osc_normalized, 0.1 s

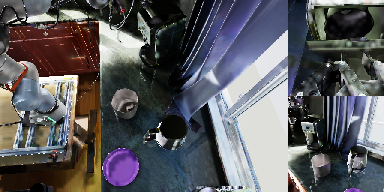R 609 325 427, 64 25 -72, -34 94 2, 34. Camera 520 -470 1023, 3 44 -89, 100 -7 0

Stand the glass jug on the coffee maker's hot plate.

[0.000, 0.000, -0.029, -0.003, 0.012, -0.001, 0.24]
